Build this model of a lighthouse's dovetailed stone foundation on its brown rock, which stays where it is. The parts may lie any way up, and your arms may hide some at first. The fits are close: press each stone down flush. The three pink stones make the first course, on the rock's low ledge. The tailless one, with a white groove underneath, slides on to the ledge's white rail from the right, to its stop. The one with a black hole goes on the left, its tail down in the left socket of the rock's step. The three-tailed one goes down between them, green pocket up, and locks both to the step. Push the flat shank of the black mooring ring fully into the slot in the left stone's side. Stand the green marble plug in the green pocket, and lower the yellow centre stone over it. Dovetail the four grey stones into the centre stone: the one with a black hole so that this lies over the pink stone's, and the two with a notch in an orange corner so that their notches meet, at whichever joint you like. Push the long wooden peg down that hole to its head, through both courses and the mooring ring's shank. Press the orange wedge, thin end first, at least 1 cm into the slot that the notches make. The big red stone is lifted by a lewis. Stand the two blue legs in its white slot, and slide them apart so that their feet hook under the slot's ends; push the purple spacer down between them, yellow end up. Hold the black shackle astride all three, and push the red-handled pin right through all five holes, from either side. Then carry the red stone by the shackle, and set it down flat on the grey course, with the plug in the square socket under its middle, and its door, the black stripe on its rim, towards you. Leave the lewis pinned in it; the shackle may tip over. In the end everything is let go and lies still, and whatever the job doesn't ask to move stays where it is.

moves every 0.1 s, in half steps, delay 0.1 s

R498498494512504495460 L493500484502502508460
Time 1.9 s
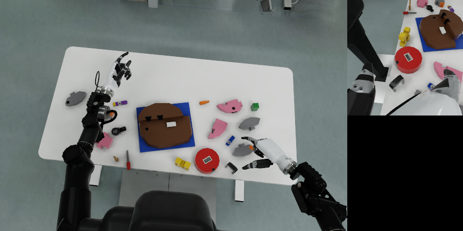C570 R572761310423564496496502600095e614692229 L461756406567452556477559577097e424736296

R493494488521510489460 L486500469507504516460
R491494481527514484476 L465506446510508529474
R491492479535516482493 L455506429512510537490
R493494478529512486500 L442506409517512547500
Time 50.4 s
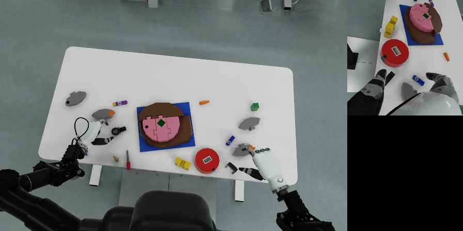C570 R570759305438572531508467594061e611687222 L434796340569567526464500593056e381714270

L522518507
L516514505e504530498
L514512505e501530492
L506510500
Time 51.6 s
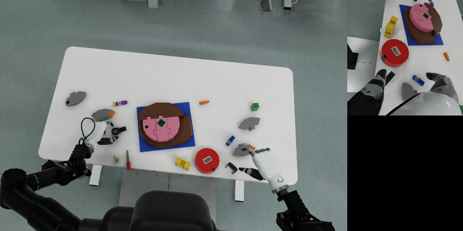C570 R570759305438572531508467594061e611687222 L438801342569567526463501593052e383721272

L500500500500500500460
L498502500500500500471
L500500500500500502471
L500500500500500502471
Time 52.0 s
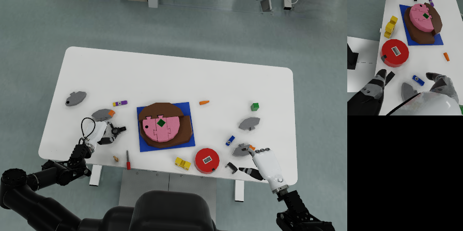C570 R570759305438572531508467594061e611687222 L438800342569567527464501593032e383721272

hold
hold
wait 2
L500482500
L500464500
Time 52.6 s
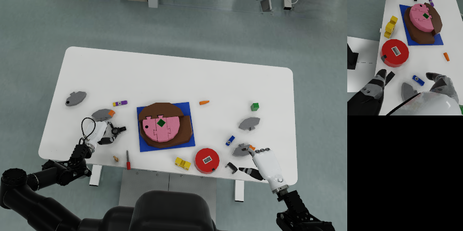C570 R570759305438572531508467594061e611687222 L438800342569567527464500593032e383721272

L524450504502510500490
L552446505502520498490
L568454506502524498490
L569466508502524500490
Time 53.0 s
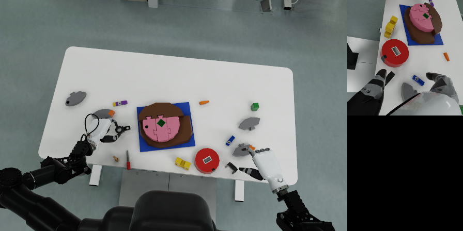C570 R570759305438572531508467594061e611687222 L445792341571568519473501596032e382717273

L554488505502520498490e511514515
L538506504502512498490e511520511
L516522499
L506522500
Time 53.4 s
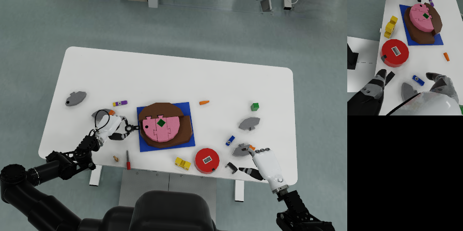C570 R570759305438572531508467594061e611687222 L455790342573567511484500599032e384718275

L500514500
L500506498
hold
hold
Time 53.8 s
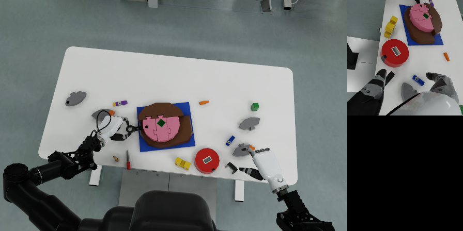C570 R570759305438572531508467594061e611687222 L455792342573567511485500599032e385720276

hold
L510500501
L520500503500502498490
L522498505
L516498505
L508496503
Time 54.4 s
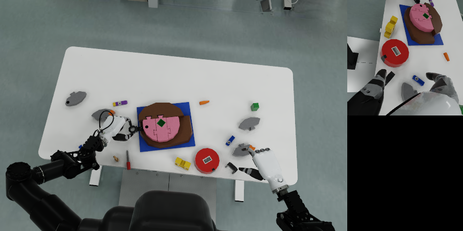C570 R570759305438572531508467594061e611687222 L458793342574567510486501599032e386721278

L506496502
L502498502
L502498502
L502496502
L502496502
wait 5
L508500501
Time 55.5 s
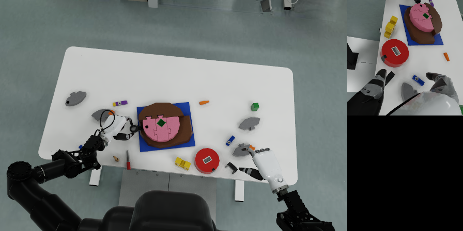C570 R570759305438572531508467594061e611687222 L459792343574566510486501599032e387721278

L516500501
L522500501
L522500503
L520500503
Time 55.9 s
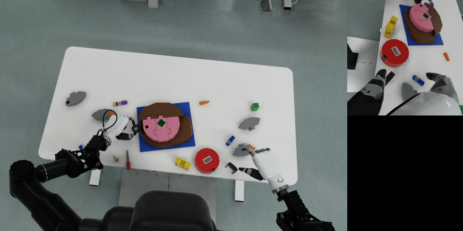C570 R570759305438572531508467594061e611687222 L462792343574566511485501599032e388722280

L518500503
L510500501
L504500502
hold
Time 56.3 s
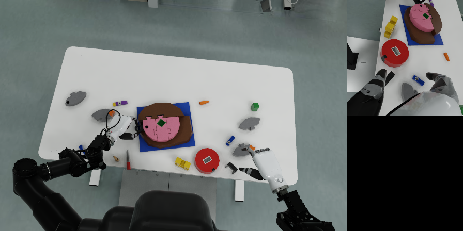C570 R570759305438572531508467594061e611687222 L465793344574566510485501599032e390723281

hold
L502498500500500500514
L502498500500500500511
L502498500500500500508
hold
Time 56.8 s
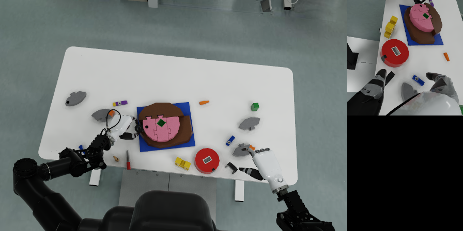C570 R570759305438572531508467594061e611687222 L465792344574566510485501599034e390723281

hold
hold
R507506518498500494500 L492484499
R512512533497500488500 L486468497
R520518559495498478500 L463454486506502502500
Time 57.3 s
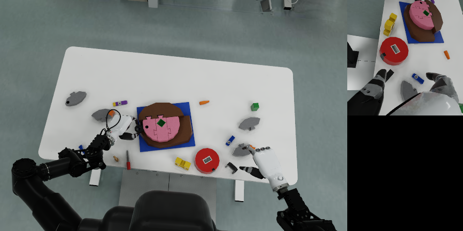C570 R571759306439573531508467594061e611687222 L465791343574566510486501599034e389722281

R527526578490498473500 L442448474510506505500
R532532600488498467500 L415446459517508509500
R533538612488498461500 L399444448519508511500
R529536618487496459500 L388448441519508511500
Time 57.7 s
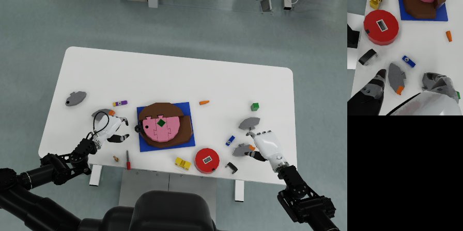C570 R579767324459588523501475597061e613693233 L453779337573568512492491599034e380710269

R527536619488496461500 L388444443519508511500
R528534621488496461500 L390448443517506513500
R526536621488494461500 L392448447519506513500
R519534619488494461500 L411460453515506509500
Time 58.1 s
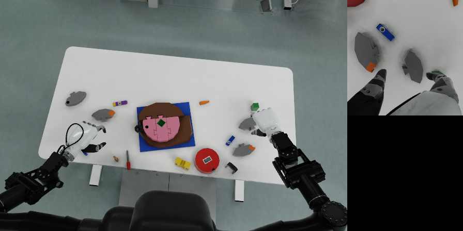C570 R589776347489599512494487599061e610701254 L434766325570570516502476597034e375695249

R517536615488496463500 L424468465511504509500
R510528598490496471500 L444476473508502507500
R503526576493496476500 L457484481506500506500
R501528548495496484500 L471490484504502504500
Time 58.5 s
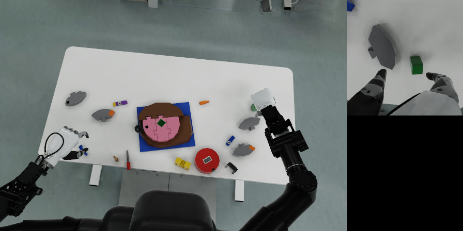C570 R597782368514599504491497600061e598708275 L421760318567572519507468594034e377686237

R496532528498498492500 L477492487
R499532512 L486496493
R498530502 L492500497
R500518498 L496502498
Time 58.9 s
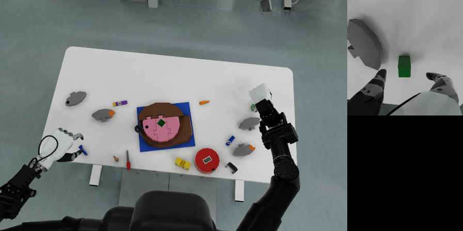C570 R597787373520598503490499599061e591713281 L418758316566572520509466594034e378684235

R500508498 L498502498e498506492
Le498506492
L498496504
hold
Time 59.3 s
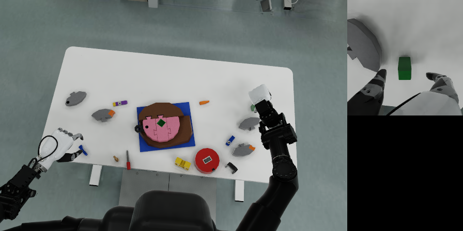C570 R597789373520598503490499599061e590714282 L417758316566572520508466594034e378685234

hold
hold
hold
hold
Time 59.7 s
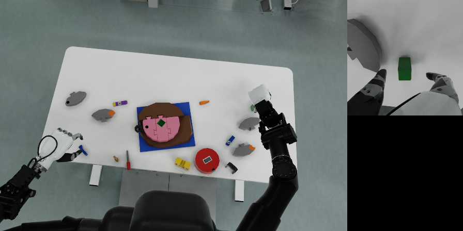C570 R597789373520598503490499599061e590714282 L417758316566572520508466594035e378685234

hold
R502512500500498500478
R506526500500498500478
R506532498498498500492
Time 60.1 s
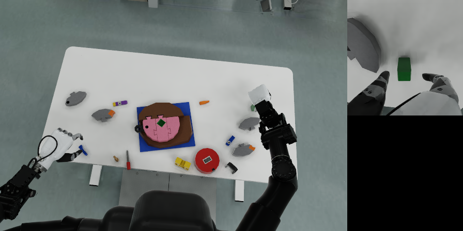C570 R598790373520598503489499599047e589715282 L417758316566572520508467594035e378685234

R504530498
R502524500
R502520500
R500512500
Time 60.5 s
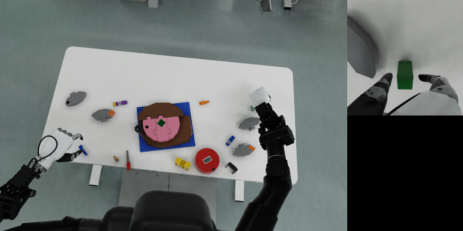C570 R599795373520598503488500599042e587719283 L417758316566572520508467594035e378685234

R498504500
hold
hold
hold
R500500500500500500460
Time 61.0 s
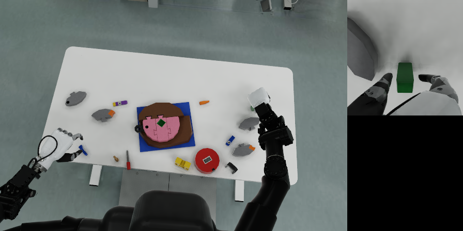C570 R599796373520598502488500599042e586720283 L417758316566572520508467594035e378685234

R500500500500500500460
R500500500500500500481
R500500500500500500481
R500500500500500500481
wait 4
R500482500
R498462500
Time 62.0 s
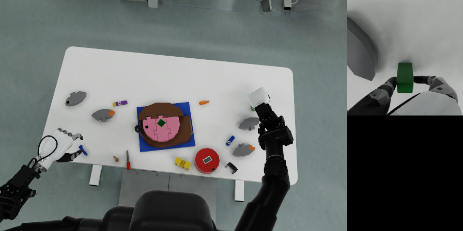C570 R599796373520598502488500599023e586720283 L417758316566572520508467594035e378685234

R476452498502496500490
R449454491502490500490
R415466481502480500490
R394474479502476500490
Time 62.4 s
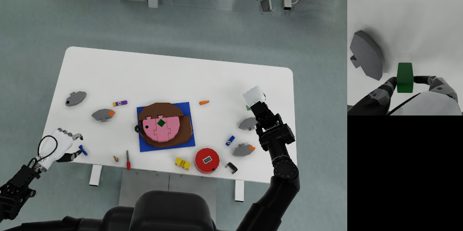C570 R589789371519598503482500598023e591713281 L417758316566572520508467594035e378685234

R382480475500474500490
R380480475502474500490
R378480476502474500490
R376482476500474500490
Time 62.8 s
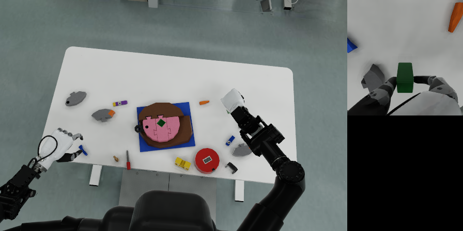C570 R565786366519598507464500593023e592708281 L417758316566572520508467594035e378685234

R370482476500474500490
R370482476500474500490
R370482476502472500490
R368482476502472500490
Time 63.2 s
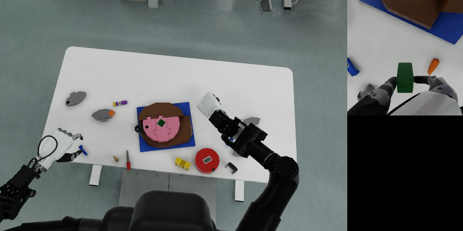C570 R540783360517598510448501585023e586706285 L417758316566572520508467594035e378685234

R368482474500472502490
R368482474500472502490
R374484474500474500490
R376484474500474500490
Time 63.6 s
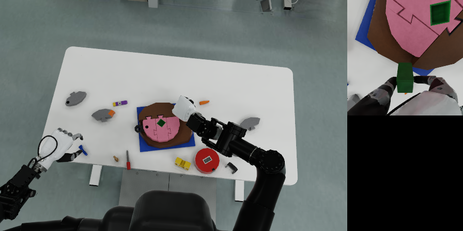C570 R514780355515598513433500574023e576705290 L417758316566572520508467594035e378685234

R396488478502478500490
R415490483502482500490
R445504489500490500490
R464516494500494500490
